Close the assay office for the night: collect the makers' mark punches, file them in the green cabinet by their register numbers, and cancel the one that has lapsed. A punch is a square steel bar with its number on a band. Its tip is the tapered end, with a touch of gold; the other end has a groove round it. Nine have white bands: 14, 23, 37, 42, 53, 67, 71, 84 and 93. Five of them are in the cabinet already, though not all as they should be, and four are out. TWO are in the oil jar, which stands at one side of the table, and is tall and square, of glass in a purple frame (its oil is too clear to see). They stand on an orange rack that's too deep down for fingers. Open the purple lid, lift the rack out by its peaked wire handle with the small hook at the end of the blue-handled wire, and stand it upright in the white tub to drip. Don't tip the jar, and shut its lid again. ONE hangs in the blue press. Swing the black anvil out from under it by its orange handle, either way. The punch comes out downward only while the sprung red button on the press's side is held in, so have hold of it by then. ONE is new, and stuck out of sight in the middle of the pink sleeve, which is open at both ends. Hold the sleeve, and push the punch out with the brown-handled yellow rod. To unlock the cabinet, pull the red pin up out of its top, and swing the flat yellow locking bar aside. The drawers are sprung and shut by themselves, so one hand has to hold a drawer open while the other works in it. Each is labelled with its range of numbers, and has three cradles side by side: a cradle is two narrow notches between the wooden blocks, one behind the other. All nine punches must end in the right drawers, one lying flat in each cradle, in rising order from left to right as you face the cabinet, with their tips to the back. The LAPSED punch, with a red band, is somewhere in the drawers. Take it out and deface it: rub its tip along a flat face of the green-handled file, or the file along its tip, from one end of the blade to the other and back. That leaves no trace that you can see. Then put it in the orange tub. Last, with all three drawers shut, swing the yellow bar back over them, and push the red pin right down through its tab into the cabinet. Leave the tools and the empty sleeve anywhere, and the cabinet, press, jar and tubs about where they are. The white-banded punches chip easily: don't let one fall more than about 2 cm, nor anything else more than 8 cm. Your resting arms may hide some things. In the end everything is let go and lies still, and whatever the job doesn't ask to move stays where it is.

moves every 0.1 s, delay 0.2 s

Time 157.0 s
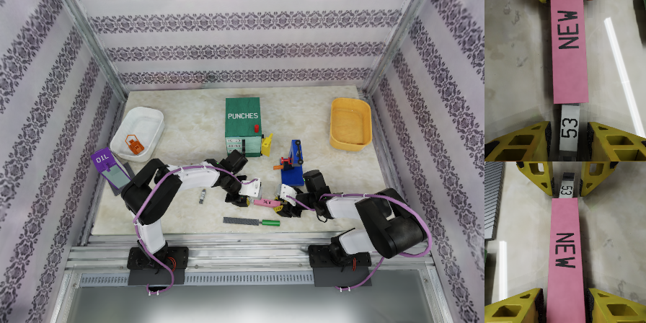C561 R521736336423562515519501598031 L498737341550586488477499403027

L499502499
L499502499
hold
hold
hold
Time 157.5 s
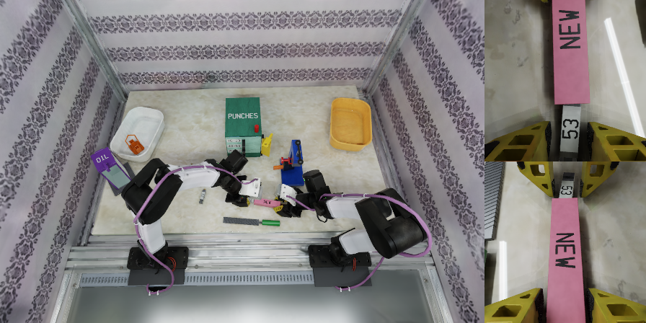C561 R521736336423562515519501598031 L498738341550586488478499402027

R500499500500500500495 L499500499500500500495
R500499500500500500495 L499500499500500500495
R500499500500500500495 L499501499500500500495
R500499500500500500495 L499500499500500500495
R500499500500500500495 L499500499500500500495
R500499500500500500495 L500500500500500500495
R500499500500500500495 L500499500500500500495
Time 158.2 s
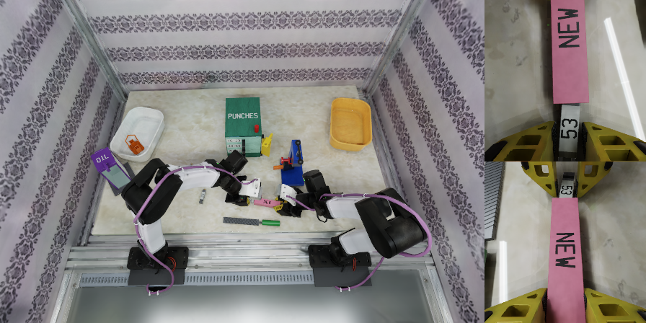C561 R521736336423562515519501598022 L498738341550586488478499402018

R500499500500500500495 L500499500500500500495
R500499500500500500495 L500499500500500500495
R500499500500500500509 L500499500500500500495
L500499500500500500495
L500499500500500500495
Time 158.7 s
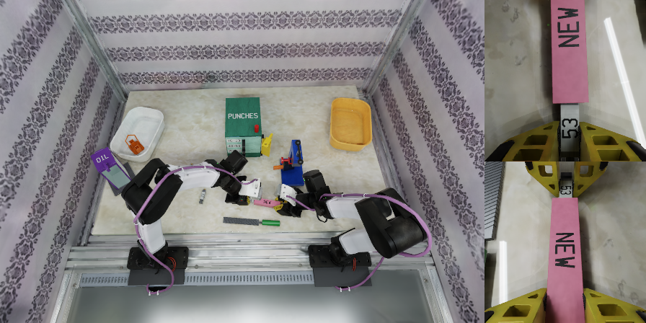C561 R521736336423562515519501598022 L498738341550586488478499402012

L493495499499501499509
L486490498498502497500
L481490498498502498500
L478490497498503498500
L482494501499501498500
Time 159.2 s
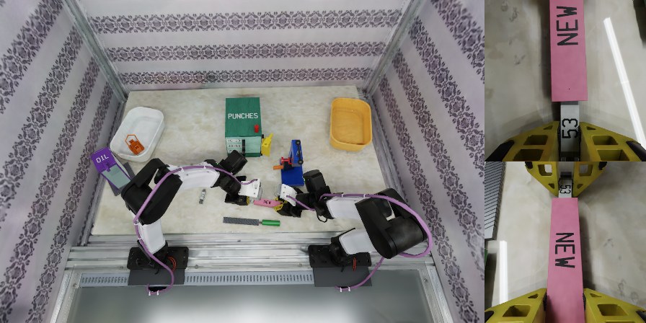C561 R521736336423562515519501598022 L497738341550585487478499403012

L486498504500500499500
L490497502
L492498501
L492498499
L493498499
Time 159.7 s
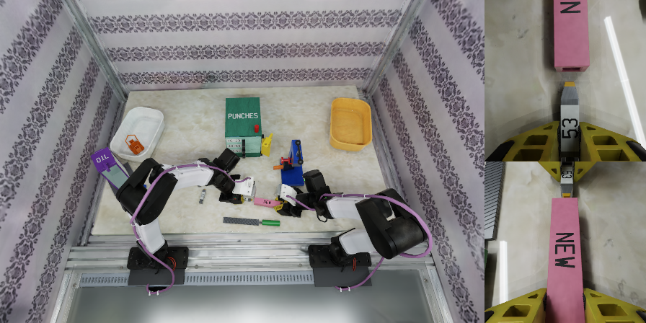C561 R521736336423562515519501598022 L492738342551585488479499402012

L493498499
L493498499
L494498499
L496498499
L498498499
L499498498
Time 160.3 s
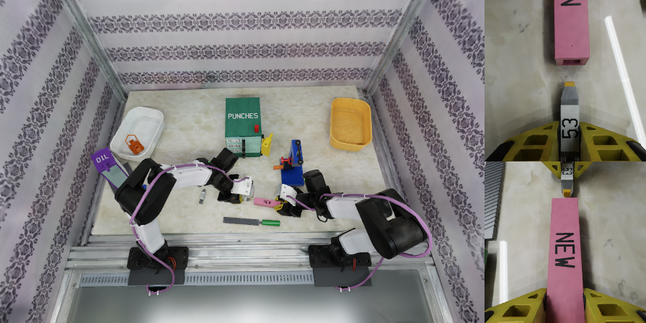C561 R521736336423562515519501598022 L491738343551585488478499402012

L500498498
L500498499
L501498500
L502498500
L502498501
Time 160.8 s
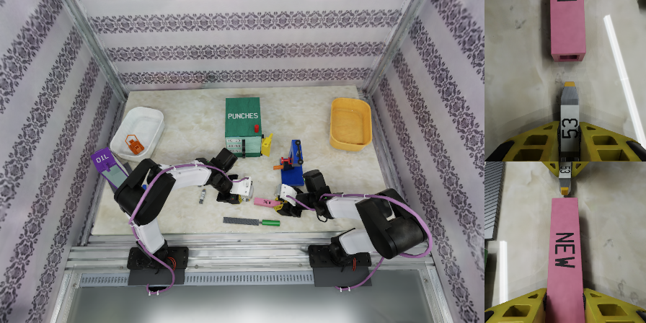C561 R521736336423562515519501598022 L490738342551585487478499402012

L502498501
L502498501
L502498501
L502498501
L502498501
L502498501
L502498501
L502498501
L502498501
L502498501
R500500501500500500518 L502498501500500499490
R500500500500500500518 L502499501
R500500500500500500510 L502499501
L501499501
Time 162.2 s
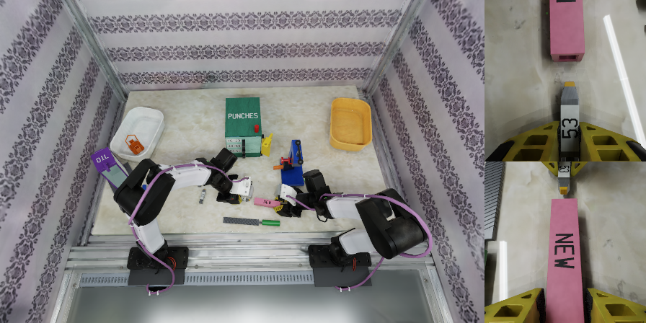C561 R521736336423562515519501598034 L490738342551585487478499402012

L501499501
hold
R500493499 L499489504501499500490
R500485499500500499500 L496479507
R502479492497500498500 L487473507500495503490
R505479484493501496500 L477473506499490506490
R503480491495508494500 L468480506496477510490
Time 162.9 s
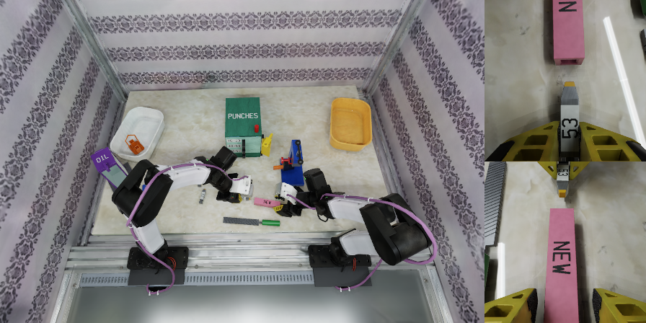C561 R520732337422561517520498598039 L490734343552585488479499402012

R500481502498517493500 L463487509494464514490
R492476522507528495500 L462490516495453514490
R488470541514538498500 L460492520496447514490
R488471549519543501495 L458492522497445512490
R489468554524545504495 L457492523498444511490
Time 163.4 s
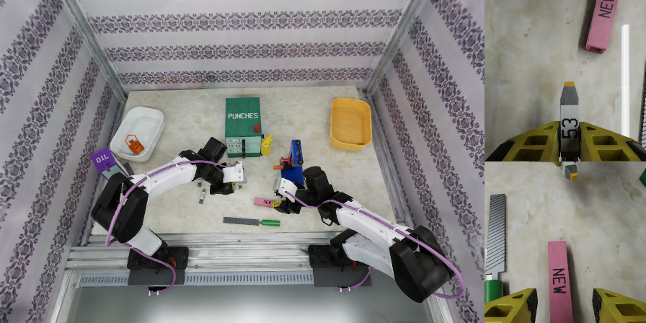C561 R518720338427562529530491595039 L482721348549587503510498401012

R489468552529540502495 L458489524500444508490
R490467548534535498500 L459486525501445506490
R488463546539529493500 L458485525503445505490
R487460543543525488500 L458483526505445504490
R486461541540527490500 L459479528508445502490
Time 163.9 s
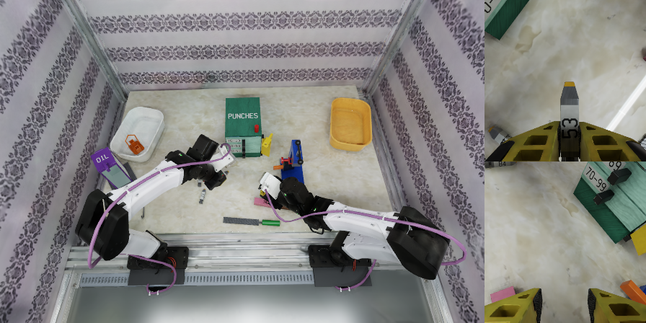C561 R510716349448553567557464573033 L471714355534590528566498425012

R486463538537529495500 L459476529510445501490
R486467537531531508494 L460475528511447500490
R486470535526531518494 L460476527511448500490
R488477535520528531500 L470485519508462500490
R489484533516525541500 L479493513505476501490
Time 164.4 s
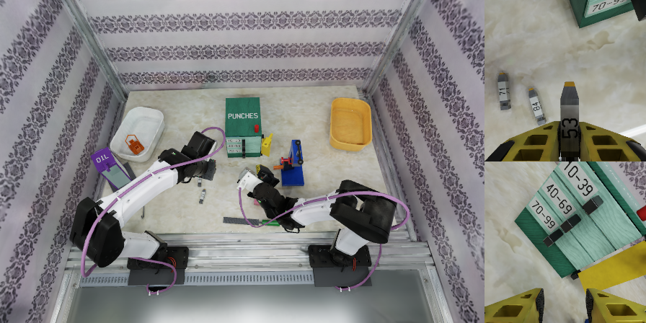C561 R501712362474527593564433538029 L460707361513588545597499474012

R493499525506522545500 L485499508503486502490
R497512518497521545500 L487499508504491504490
R502516513492520544500 L489498508504493504490
R504524510489519541500 L489498509504494505490
R504526505490514530500 L489498509504494505490
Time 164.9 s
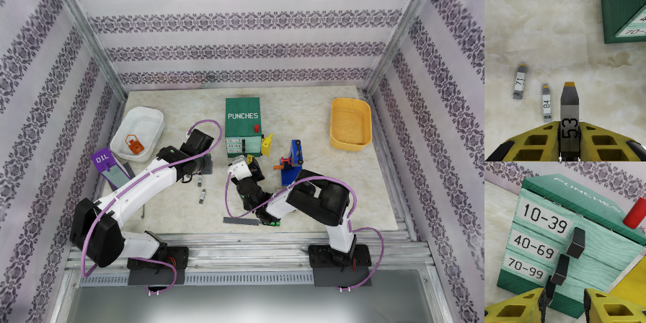C561 R493709373490511599593464513027 L457705363506588548600496495012

R504524501493509521500 L489498509504495505490
R505520499496507511500 L491498508504495505490
R506517499498505505500 L493498507503497504490
R506515500498505501500 L496499505503498502490
R506514500499504499500 L499500504
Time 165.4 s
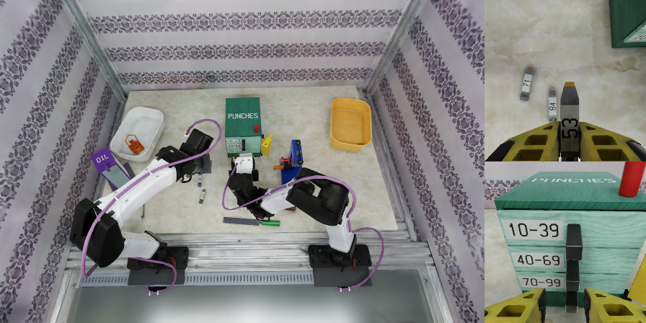C561 R491711375495516598600500506027 L455704364502587550600499499012

R506514500499504498500 L501500503
R505513500499504498500 L502501502
R505510500499504498500 L502501502
R504505500500503499500 L502501502
R502501500 L502501502
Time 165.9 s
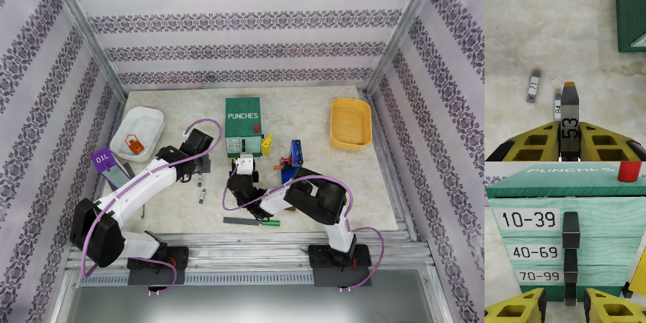C561 R492714375496518598600501504027 L454704364499586551600501500012

L502501501
L501502500
L501502500
L501502499
L500503499
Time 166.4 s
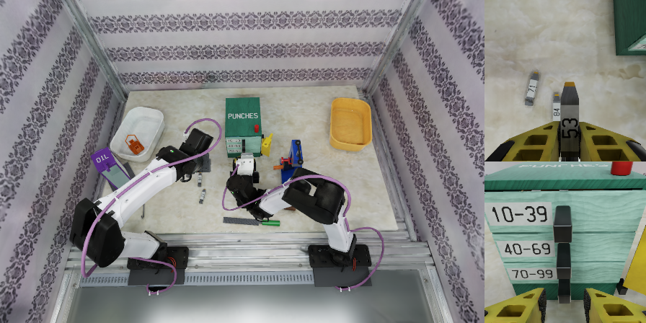C561 R493715375499518598600500501027 L454704365500585552600500501012

L500502499
L500502499
L500502498
L500502498
L500502498
L500502498
L500502498
L500502499
L500502499
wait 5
R495497509500497501500
R490495519501495501500
R494497526500497501500
R501501529500501500500
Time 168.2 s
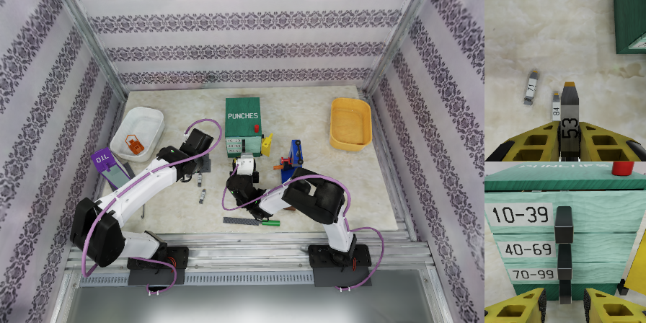C561 R492715376498518598600500502027 L454704365500586552600500500012

R502502519
R500502509
R498501502
R497500501
R497500501
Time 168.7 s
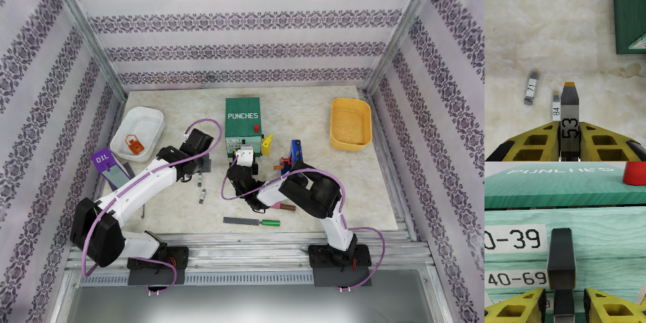C561 R493715384500517599600501499027 L454704365500586552600500500012

R498500501
R498500501
hold
hold
hold
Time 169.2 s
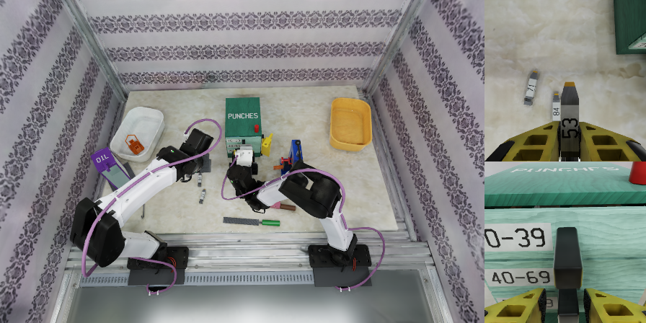C561 R492715384499518598600501501027 L454704365500586552600500500012

hold
hold
R501500500500500500472
R500500500500500500472
R499500500500499500489
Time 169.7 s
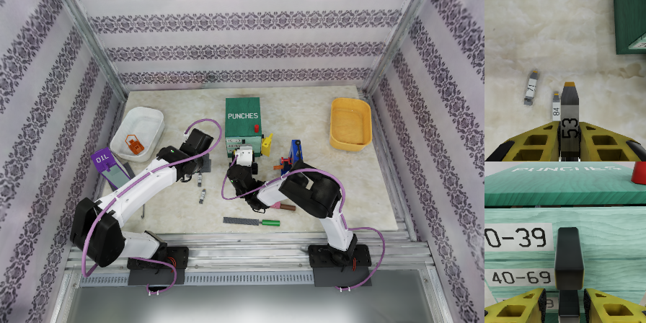C561 R492715384499518598600500501019 L454704365500586552600500500012

R499500500500499501489
R499500500500499501489
R504500487499501500490
R509500474499503500490
R511500458499504499490
R516500444500506499490
R518501436500506499490
R520501435501507498490
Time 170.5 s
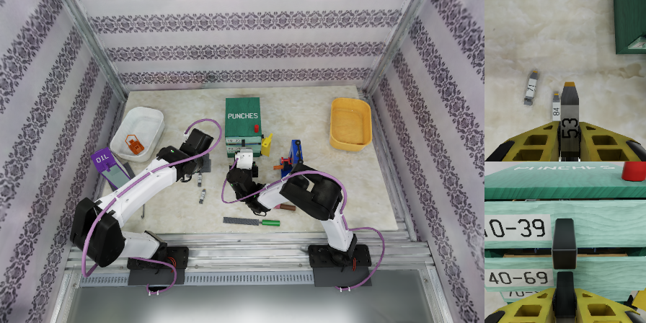C561 R493715379499518598600500501012 L454704365500586552600500500012

R520500437501506497490
R520499439502506497490
R517497450502505497490
R514494459502504498490
R513494467503503498490
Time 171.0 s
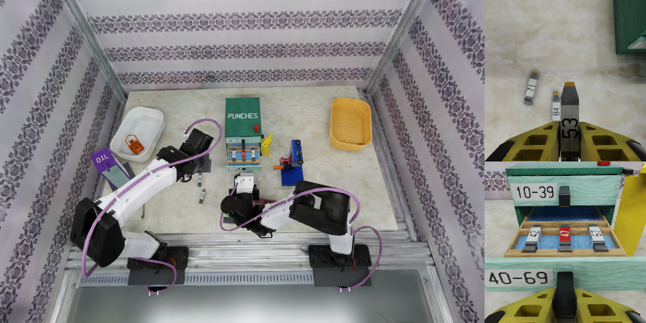C561 R493715357499518598600500501012 L454704365500586552600500500012

R512493471503503499490
R507497476501501499490
R502500479500499500490
R501499485
R502499488
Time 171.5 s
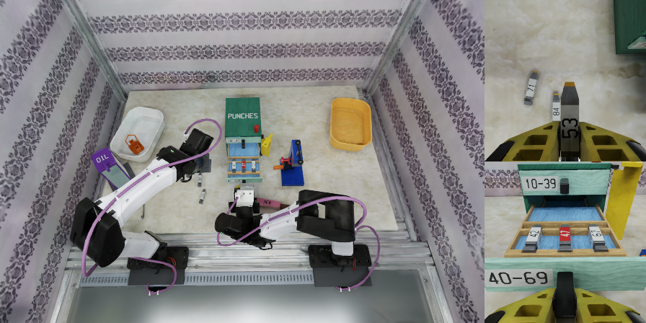C561 R493715347499518598600500501012 L454704365500586552600500500012

R502499490
R502499491
R502499491
R502499491
R502499491
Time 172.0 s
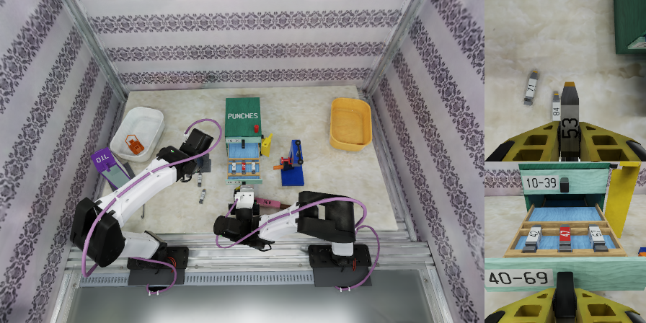C561 R493715346500518598600500500012 L454704365500586552600500500012

R502499491
R502499491 L499508497499502499490
R502499491 L498516494498505498490
R502499491 L490528489498506497490
R502499492 L484531487499507496490
R502499492 L478534487500506495490
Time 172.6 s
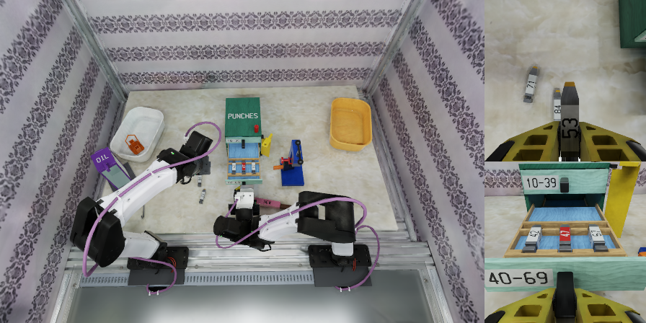C561 R493715346500518598600500500012 L453709363500587549600500499012

R502499492 L477534489501506495490
R502499492 L483533493502505495490
R502499492 L488532495502505496490
R502499493 L497523502504504496490
R502499493 L502519507506503497490
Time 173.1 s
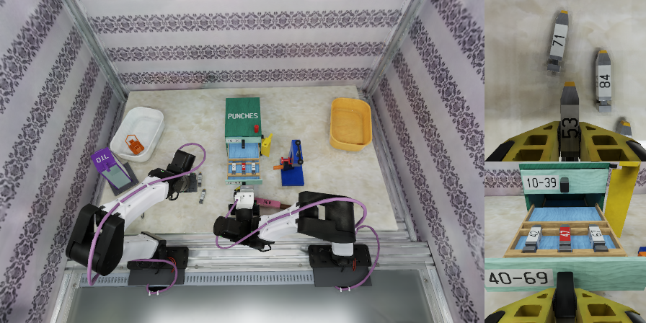C561 R493715345500518598600500500012 L440730355501591541600500499012

R502499493 L505515508505502498490
R502499493 L504513505503501498490
R502499493 L501506504502499500490
R502499493 L500500500500500500490
R502499493 L500500500
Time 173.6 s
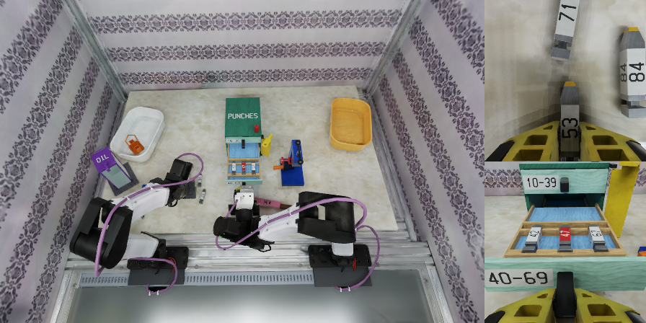C561 R493715345500518598600500500012 L438738354502591542600499498012

R502499493 L499500498
R502499494 L500500498
R502499494 L500500498
R502499494 L500500498
R502499494 L500500498499500500515
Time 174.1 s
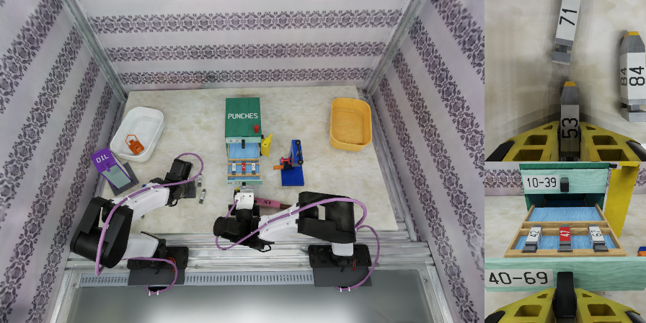C561 R493715345500518598600500500012 L438738354502591542600499498012

R502499494 L500500498499500500515
R502499495 L500500498499500500513
R502499497 L500500498
R502499499 L500500498
R502499499 L500500498
L500492498
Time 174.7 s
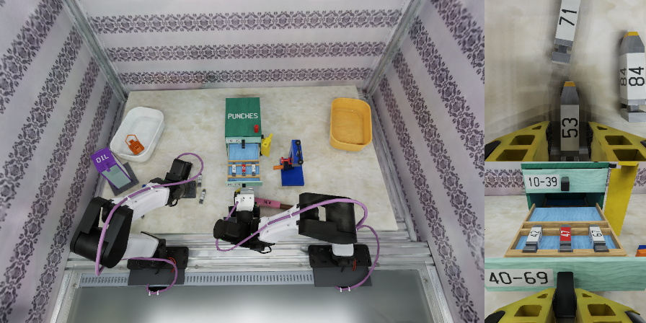C561 R493715344499518598600500501012 L438738354502591542600499498026

L500483497
L500475494497499501500
L501468494497498501500
L513463499498492497500
L522463501497486493500
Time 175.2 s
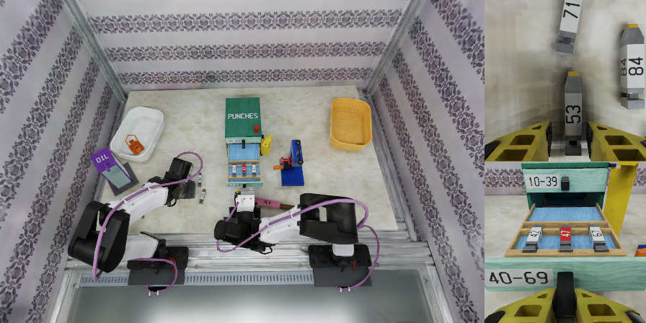C561 R493715343498518598600500502012 L437735353501592540600499498026

L538457507497481488500
L546452512498476484500
L552452517502475487500
L553454518506475491500
L557459518513487502500
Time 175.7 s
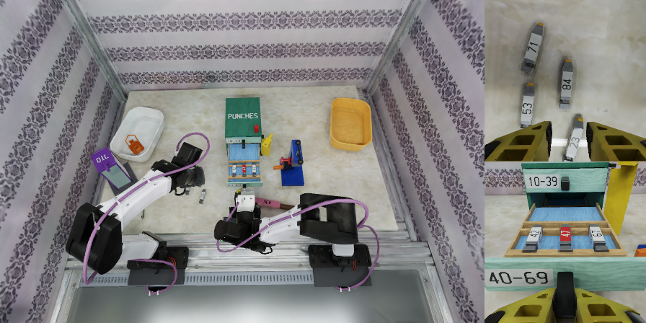C561 R493715343498518598600500502012 L451718357508591541598486512026

L559461519520497512500
L560471515519508515500
L558479513516513515500
L545493510510510512500
L537502507505508509500
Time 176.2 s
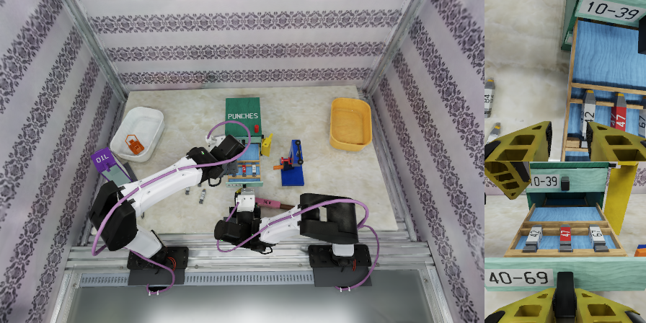C561 R493715343498518598600500502012 L479704363507584554599486510026

L523513504501505506500
L514518503499502504500
L508512503
L508505503
L508499503
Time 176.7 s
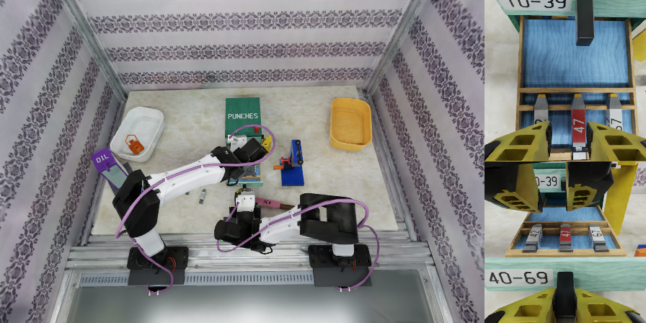C561 R493715343498518598600500502012 L490708364505584555600494501026

L508498503
L507498503
L507498503
L507498503
L507497503
L505496503
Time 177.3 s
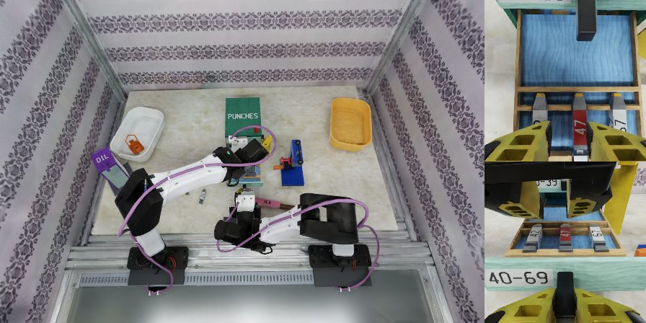C561 R493715343498518598600500502012 L490710364503584554600495501026

L503495503
L501497503
L499498502
hold
hold
